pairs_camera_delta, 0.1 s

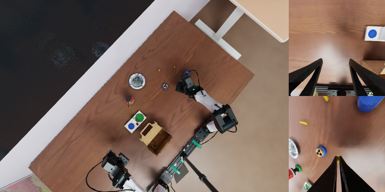R 242 -67 1312, -30 -16 94, 91 26 33, 7. L -160 390 1121, -18 -3 98, 67 -73 11, 62. Camera 1345, -1 -13 -99

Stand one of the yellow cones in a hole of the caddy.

R: position x=-23 y=-5 z=-16 rotation rx=+18.8 ry=+3.0 rz=-15.7 grip=-5 | L: position x=+0 y=+0 z=+0 rotation rx=+0.0 ry=+0.1 rz=+0.1 grip=-1
